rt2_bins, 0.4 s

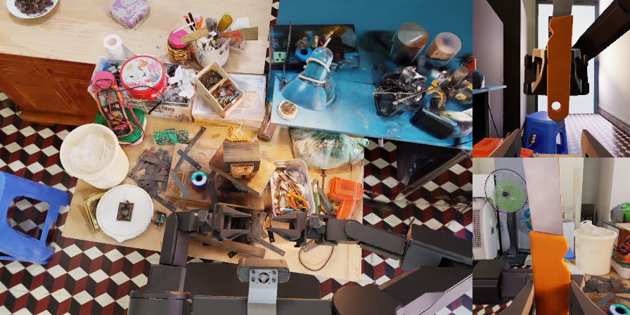R 239 -42 270, 6 98 17, 100 -6 -1, 23. L 251 24 206, -6 -91 41, -100 7 0, 42. Camera 49 50 1267, 35 0 -93, 3 -100 1

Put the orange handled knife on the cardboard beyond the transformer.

0 128 128 127 128 128 128 255 127 128 128 128 128 128 148
